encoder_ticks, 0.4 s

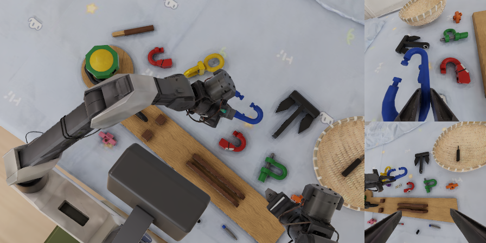R joints 18 79 -69 44 2 23, 289 -240 229, 25 24 -94, -8 -96 -27, 83. L joints -37 130 -103 16 1 50, 436 -4 77, 32 -42 -85, -95 -19 -26, 16. Camera 167 -38 1190, 15 11 -98, 58 -82 0
2249,2942,1258,2549,2073,2311,83,1633,3529,878,2234,2055,2618,16

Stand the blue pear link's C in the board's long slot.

2212,3028,1142,2623,2236,2598,70,1540,3404,1100,2062,2168,2884,0
